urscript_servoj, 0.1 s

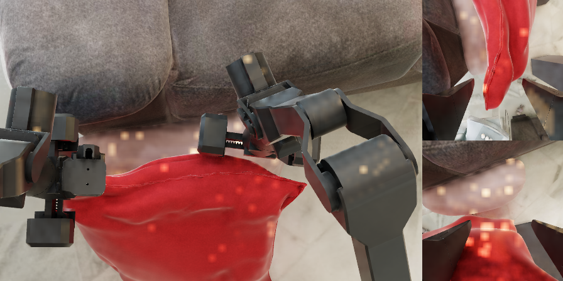R joints 11 137 63 -12 -5 29, 347 -171 6, 6 10 -99, -31 -94 -11, 86. L joints -18 126 65 -24 7 84, 338 120 70, 3 -13 -99, -97 22 -6, 71. Camera 148 -60 991, 23 -5 -97, -21 -98 0
servoj([0.1859, 2.3924, 1.1032, -0.2060, -0.0870, 0.5043]) # right
rq_move(1) # right
servoj([-0.3183, 2.2054, 1.1290, -0.4242, 0.1154, 1.4705]) # left
rq_move(44) # left

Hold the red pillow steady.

rq_move(0) # right
servoj([-0.3194, 2.2282, 1.1320, -0.4045, 0.1153, 1.4691]) # left
rq_move(59) # left
